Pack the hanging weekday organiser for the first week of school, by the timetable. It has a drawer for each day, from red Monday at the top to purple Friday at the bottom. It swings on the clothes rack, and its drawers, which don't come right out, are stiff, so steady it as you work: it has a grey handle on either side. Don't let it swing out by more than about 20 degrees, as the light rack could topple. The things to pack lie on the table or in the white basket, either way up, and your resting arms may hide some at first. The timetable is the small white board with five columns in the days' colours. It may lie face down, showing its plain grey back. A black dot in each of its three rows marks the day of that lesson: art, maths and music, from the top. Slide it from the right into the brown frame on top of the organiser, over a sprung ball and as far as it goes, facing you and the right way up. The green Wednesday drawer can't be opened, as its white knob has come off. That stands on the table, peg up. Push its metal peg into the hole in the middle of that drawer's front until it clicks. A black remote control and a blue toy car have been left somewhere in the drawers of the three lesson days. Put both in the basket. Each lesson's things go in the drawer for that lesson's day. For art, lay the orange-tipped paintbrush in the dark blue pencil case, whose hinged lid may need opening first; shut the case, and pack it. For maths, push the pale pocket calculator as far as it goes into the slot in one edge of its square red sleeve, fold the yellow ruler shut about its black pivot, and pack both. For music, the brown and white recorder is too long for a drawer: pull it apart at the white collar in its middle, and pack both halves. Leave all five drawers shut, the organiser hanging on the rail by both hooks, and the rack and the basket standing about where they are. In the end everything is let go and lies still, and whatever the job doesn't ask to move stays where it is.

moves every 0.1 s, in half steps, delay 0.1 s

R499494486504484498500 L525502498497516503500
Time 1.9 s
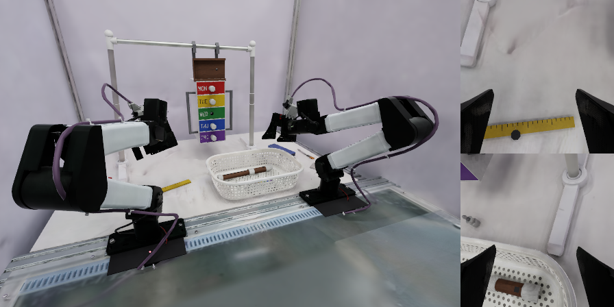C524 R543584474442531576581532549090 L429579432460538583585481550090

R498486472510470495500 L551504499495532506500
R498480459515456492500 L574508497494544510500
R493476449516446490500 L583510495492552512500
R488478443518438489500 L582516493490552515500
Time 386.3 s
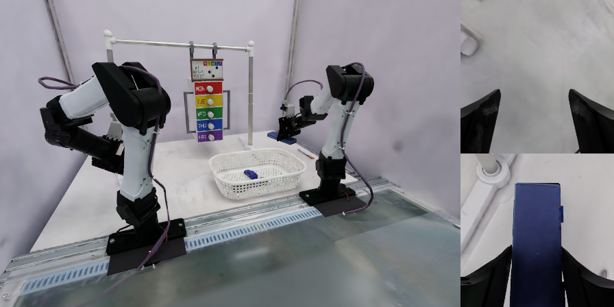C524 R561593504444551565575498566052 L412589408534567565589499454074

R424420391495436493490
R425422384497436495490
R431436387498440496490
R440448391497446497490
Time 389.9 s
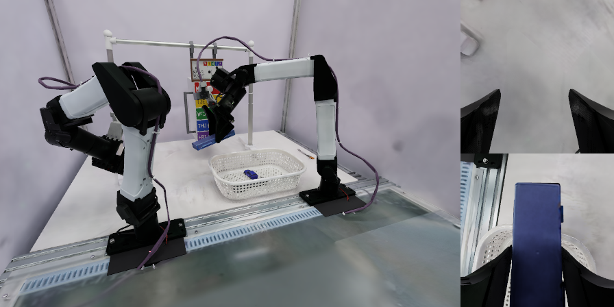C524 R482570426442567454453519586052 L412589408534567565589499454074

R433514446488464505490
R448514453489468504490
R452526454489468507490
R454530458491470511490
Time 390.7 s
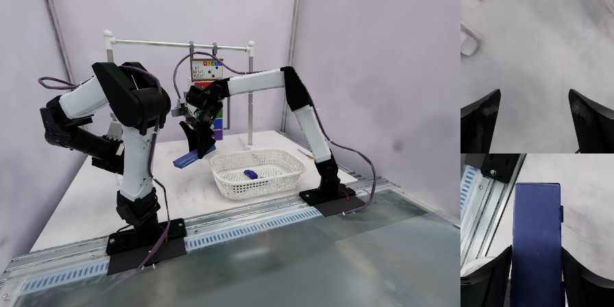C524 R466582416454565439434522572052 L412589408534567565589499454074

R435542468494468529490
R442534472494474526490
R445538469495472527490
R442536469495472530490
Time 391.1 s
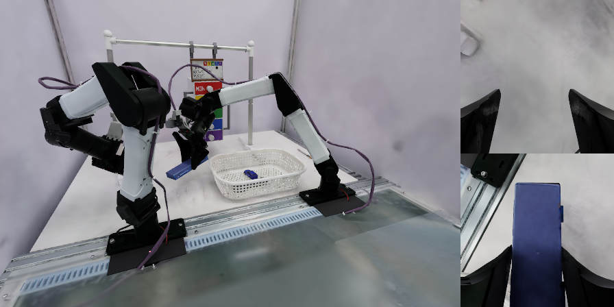C524 R460591414456562435427517566052 L412589408534567565589499454074

R435546468496468533490
R445538472494474526490
R448544472494474526490
R451538474494474526490
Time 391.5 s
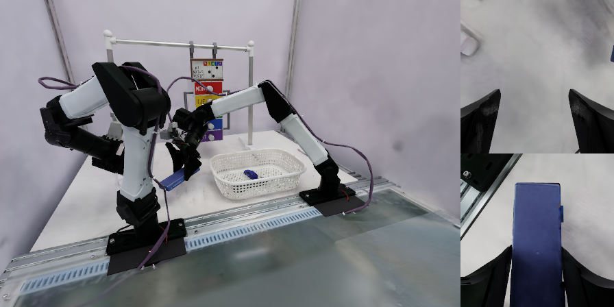C524 R453601411458559431420512558052 L412589408534567565589499454074

R445532475494474529490
R454528474494476526490
R473528477494482519490
R483522480493484515490
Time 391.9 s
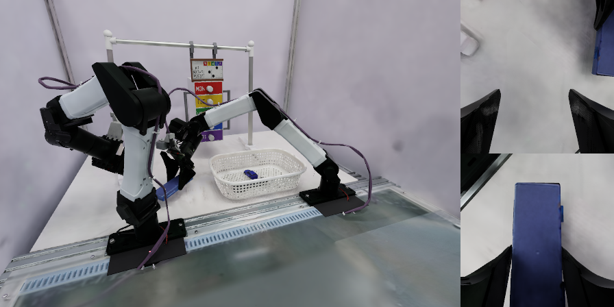C524 R448608410459556428415505552052 L412589408534567565589499454074

R486516483493488515490
R490522484491490511490
R493524486491490508490
R500522484492490504490
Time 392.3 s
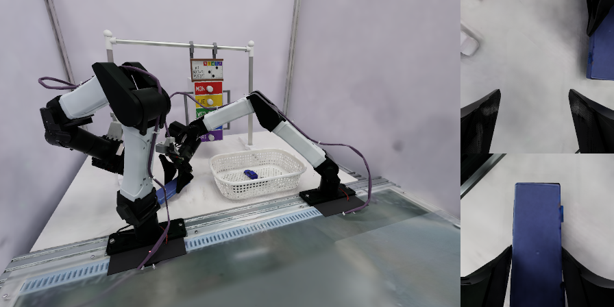C524 R445609410457554428414500551052 L412589408534567565589499454074

R504526483490490502490
R506526484492492501490
R503524484492492504490
R506528484490492502490
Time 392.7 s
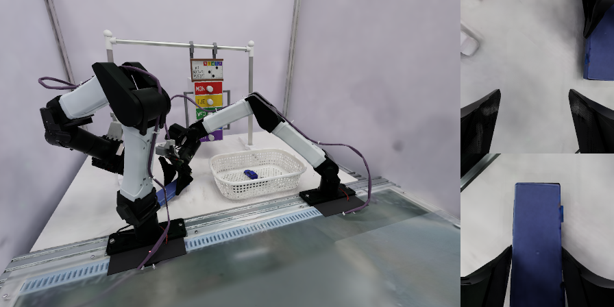C524 R445612410457554428414500551052 L412589408534567565589499454074

R506526484492492501490
R506522484490492499490
R509516484490492499490
R509514484492492501490
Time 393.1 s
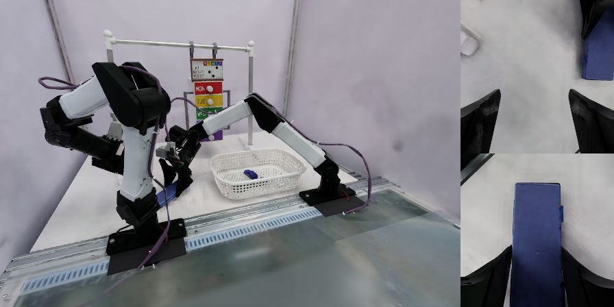C524 R445614410457554428414500551052 L412589408534567565589499454074

R506510484492492501490
R507510485492492501490
R507508485492492501490
R505506488494494500490
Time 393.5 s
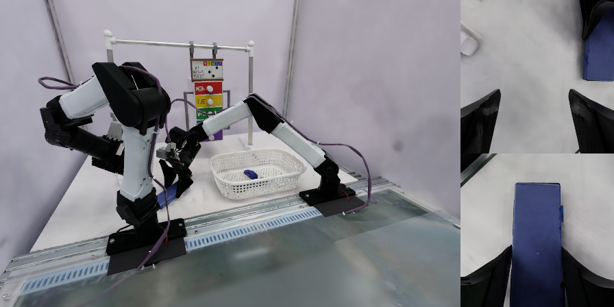C524 R445614409458552426413500549052 L412589408534567565589499454074

R504502493
R501500496
hold
hold
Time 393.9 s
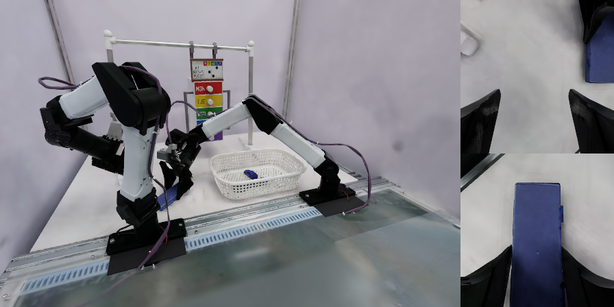C524 R445615408459551424412501547052 L412589408534567565589499454074

hold
hold
R502500501500500497517
R502500501500500497517
R502500501500500497516
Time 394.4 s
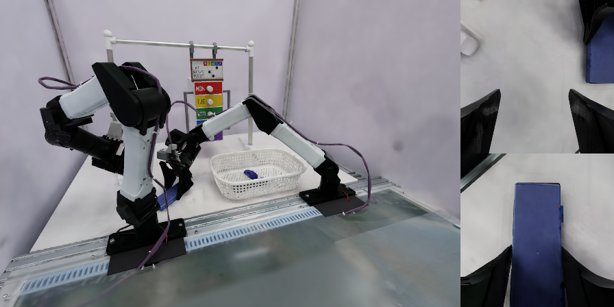C524 R446615407460551424412501547066 L412589408534567565589499454074

hold
R497496503
hold
hold
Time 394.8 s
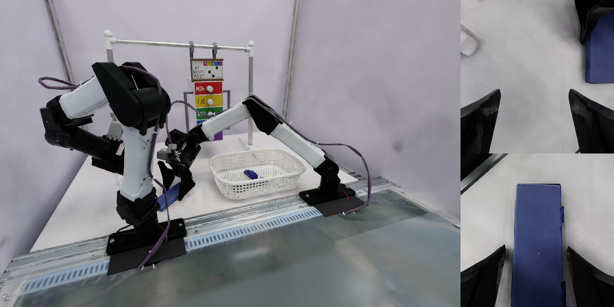C524 R446615407460551423412502547068 L412589408534567565589499454074

R500474503
R502448504
R512430523501510498500
R523420543503520497500
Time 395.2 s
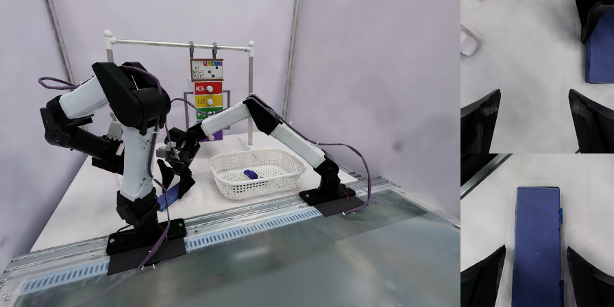C524 R445612408461551423412503547068 L412589408534567565589499454074

R531422550504524495500
R536412569505532497500
R534414589510538498500
R538426598511544493500
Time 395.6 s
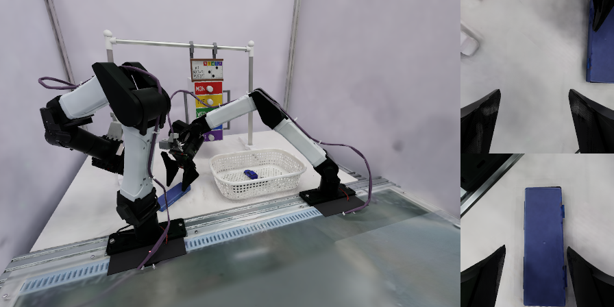C524 R451604412457552426416507554068 L412589408534567565589499454074

R537434602512546495500
R537438602512546495500
R539440599512546495500
R541438600512546495470 L528512495497500500500
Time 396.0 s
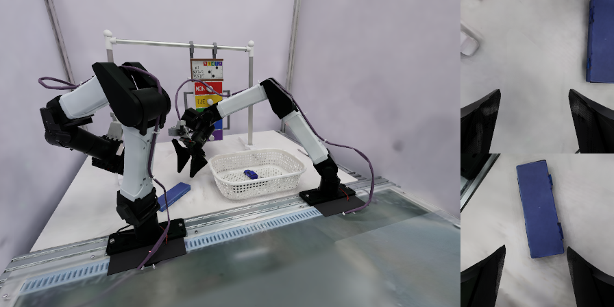C524 R457598424448556435427510568068 L412589408534567565589499454074

R545440598514548493470 L554522488496500502500
R548442595514548493478 L577530484493500505500
R557446590512548492500 L578532482492500506500
R563450587512548492500 L573532485490496505500
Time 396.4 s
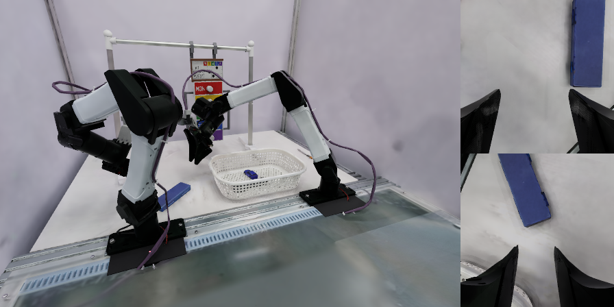C524 R464591435440560447441511580038 L423592405535569563587500451074

R568454584509548492500 L568536484489494504500
R575458582509548492500 L568538484487492502500
R582462577509548492500 L567536486489490504500
R586466575511548491500 L566536487487488502500
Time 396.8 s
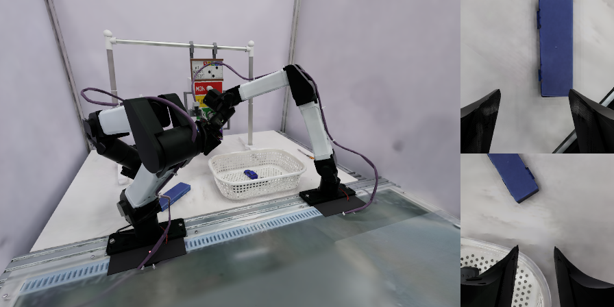C524 R474587444435564460457512589038 L438597402536572559585500448074

R589470568511548491500 L536524494492486501500
R593474563509548492500 L506514502493480499500
R600480558508548491500 L481506510493476499500
R578484547506538492500 L480504512497484500500
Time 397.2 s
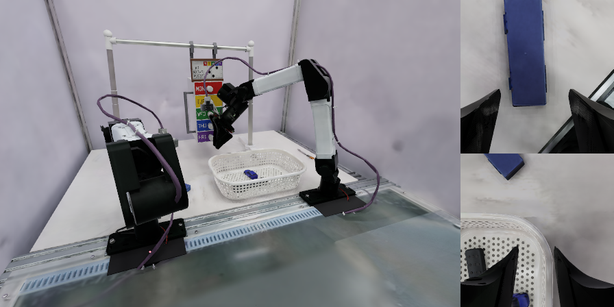C524 R486584451432568473474512596038 L444600400535574557586499449074

R576484546508538494500 L484502513499490502500
R583490541506538492500 L485502511500494503500
R601496541505542488500 L488500511502496504500
R587492540506538492500 L491500508
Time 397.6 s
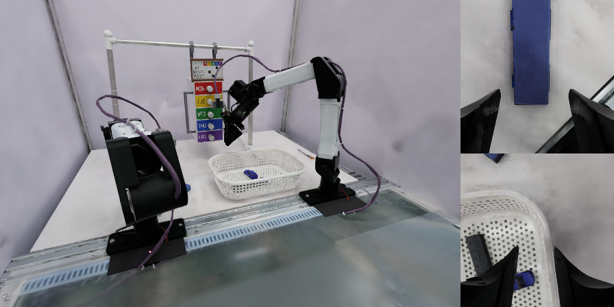C524 R497582455431570482487512598038 L443600401533575558588498453074

R587490540506538492500 L495500506
R591496535505538491500 L499500502
R604500538502542488500
R591498535503536490500
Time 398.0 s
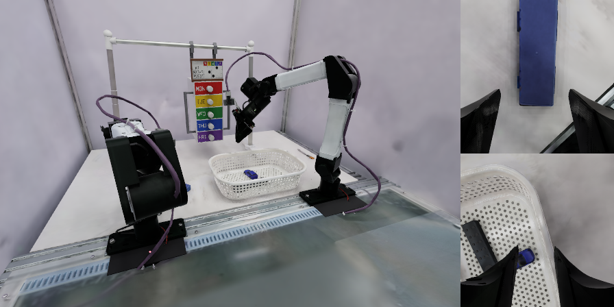C524 R508581460431572492501512599038 L442600401531575559588500453074

R591498532503536490500
R593502529505536488500
R608506531503540487500
R593504526503536487500
